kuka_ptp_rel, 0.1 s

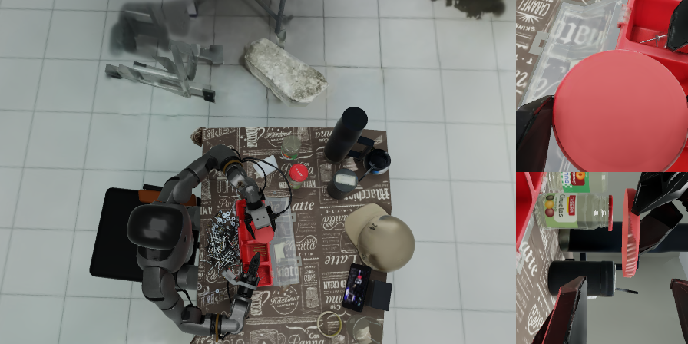R joints -32 -34 10 20 -50 -74 3, 280 -19 143, 21 98 -2, 1 2 100, 41. L joints -53 61 -18 -25 -64 72 -27, 291 59 155, 35 -69 -63, -89 -46 0, 64. Camera 296 -77 1476, -4 25 -97, 99 12 -1

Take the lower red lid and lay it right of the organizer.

R: PTP_REL {A1 0.00, A2 0.04, A3 -0.01, A4 0.04, A5 -0.20, A6 0.00, A7 -0.17}
R: GRIP(40.4)
L: PTP_REL {A1 0.05, A2 -0.05, A3 0.07, A4 -0.04, A5 0.03, A6 0.07, A7 -0.01}
L: GRIP(53.3)
